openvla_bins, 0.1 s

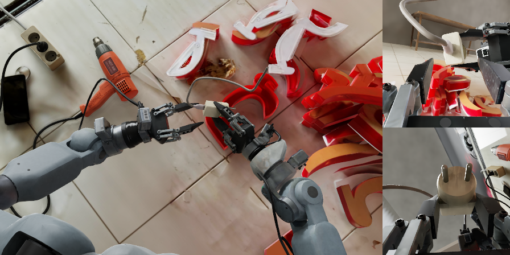R 59 -43 1157, -64 -68 36, -20 60 77, 39. L 15 -33 1164, 95 -28 -15, 19 87 -45, 52. Camera 1451, 0 -27 -96

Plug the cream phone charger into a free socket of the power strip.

124 128 126 129 123 131 0 124 129 125 123 135 131 131
